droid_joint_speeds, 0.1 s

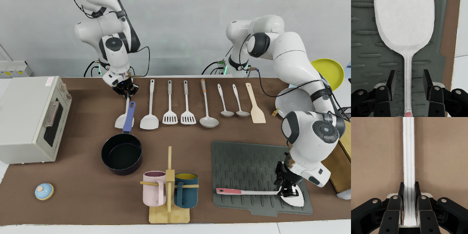R joints 23 -20 1 -164 2 143 25, 311 -264 23, -1 0 -100, -2 -100 0, 16. L joints -3 54 -7 -51 6 115 -90, 831 381 68, 18 -2 -98, 98 -8 18, 42. Camera 1056 -53 883, -58 4 -82, 3 100 2

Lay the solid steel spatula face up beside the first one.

[0.01, 0.00, -0.01, 0.00, -0.01, -0.01, 0.00, 1.00, 0.00, 0.00, 0.00, 0.00, 0.00, 0.00, 0.00, 0.51]
